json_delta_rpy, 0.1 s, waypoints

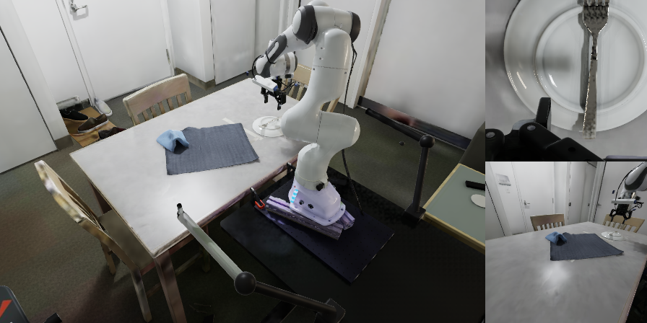R 477 -315 120, 0 1 -100, 100 -1 0, 88. Camera -464 792 978, 55 -52 -65, -69 -73 0

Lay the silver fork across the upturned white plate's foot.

{"arm": {"position": {"x": -1.8, "y": 1.6, "z": 5.7}, "rotation": {"roll": 1.0, "pitch": 0.6, "yaw": 0.9}}}
